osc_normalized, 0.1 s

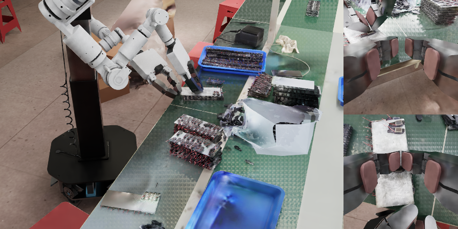R 579 -265 39, 49 -13 -86, -29 -96 -2, 13. L 465 -267 35, 58 -67 -46, -77 -64 -3, 25. Base. Camera 202 -2036 1131, 11 82 -56, 99 -13 0

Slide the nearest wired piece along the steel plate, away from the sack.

[0.006, 0.001, 0.020, -0.005, 0.002, 0.002, 0.75, 0.000, 0.000, 0.000, 0.000, 0.000, 0.000, 0.52, 0.000, 0.000, -0.001]
